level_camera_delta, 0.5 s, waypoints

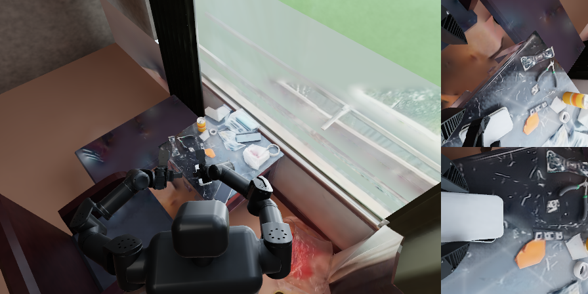R -108 1385 743, -14 87 47, 96 1 28, 70. L -266 1263 679, 6 82 57, 99 0 -11, 87. Camera 1420, 0 83 55, 100 0 0

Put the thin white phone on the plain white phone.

R500503501500500500483 L500500500500500500501
